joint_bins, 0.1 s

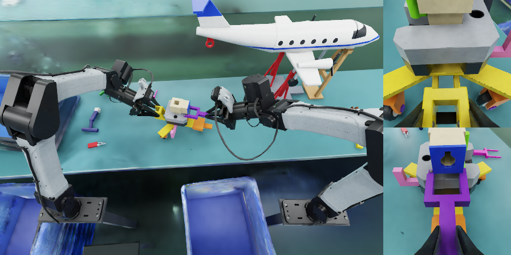R joints 37 96 55 5 -34 -23, 296 -57 134, 19 85 -49, 98 -22 0, 14. L joints -18 119 82 -43 59 79, 341 135 90, -19 -84 -50, -98 22 -1, 32. Camera -85 -3 714, 49 1 -87, 1 -100 -1

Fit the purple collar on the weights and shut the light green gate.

128 128 128 128 128 128 0 128 128 128 128 128 128 52
